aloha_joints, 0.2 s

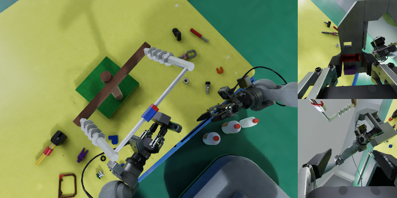R joints -41 31 -35 84 109 -20 -68, 389 -98 201, 25 93 26, 31 18 -93, 84. L joints 15 -39 49 -86 -91 10 38, 481 5 145, 22 -95 -22, -67 -31 68, 34. Camera 463 91 957, 14 -13 -98, -67 -74 0
[0.268, -0.681, 0.857, -1.501, -1.584, 0.173, 0.661, 0.34, -0.709, 0.533, -0.614, 1.469, 1.911, -0.343, -1.183, 0.84]

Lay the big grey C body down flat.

[0.245, -0.679, 0.874, -1.520, -1.459, 0.113, 0.650, 0.00, -0.709, 0.533, -0.614, 1.469, 1.911, -0.343, -1.183, 0.84]
